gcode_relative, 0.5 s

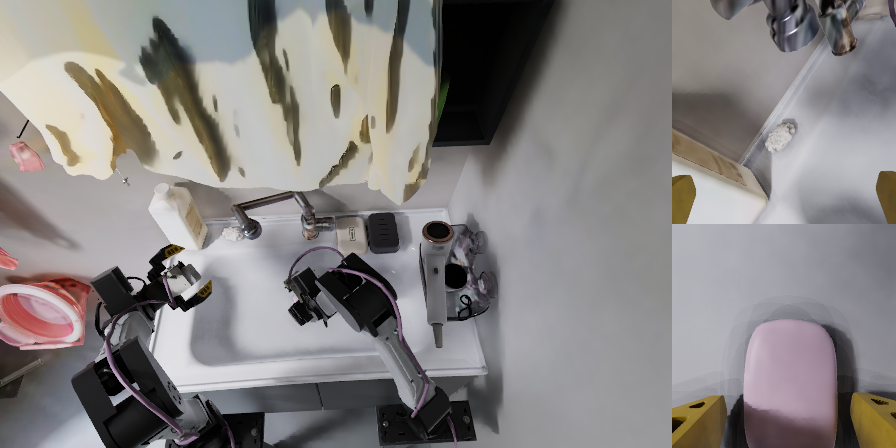R 344 38 -124, 35 31 -89, 67 -75 0, 63. L 341 284 150, 77 -55 -34, -63 -56 -53, 94. Camera -92 -38 985, 54 -2 -84, -5 -100 -1

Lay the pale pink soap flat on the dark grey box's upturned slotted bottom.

T1 G91 G1 X-0.1 Y0.4 Z-0.8 A0.0 B0.0 C0.0 S61.6
T2 G91 G1 X0.0 Y0.0 Z0.0 A0.0 B0.0 C0.0 S94.4
